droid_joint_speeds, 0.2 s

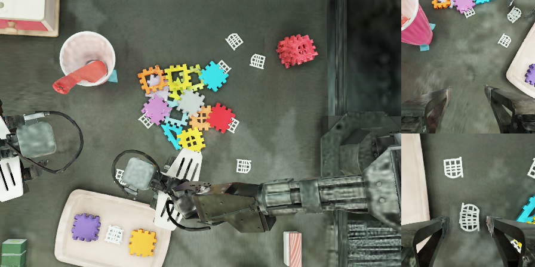R joints 10 20 21 -15 34 43, -50 -26 26, 9 30 -95, 93 -36 -2, 51. L joints -2 -24 56 12 37 -28, 20 204 105, 11 -37 -92, -95 -30 1, 51. Camera 13 3 840, 4 -13 -99, 0 -99 13

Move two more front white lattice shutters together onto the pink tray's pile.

[0.00, 0.04, 0.01, -0.02, -0.05, 0.03, 0.01, 0.00, 0.00, 0.00, 0.00, 0.00, 0.00, 0.00]
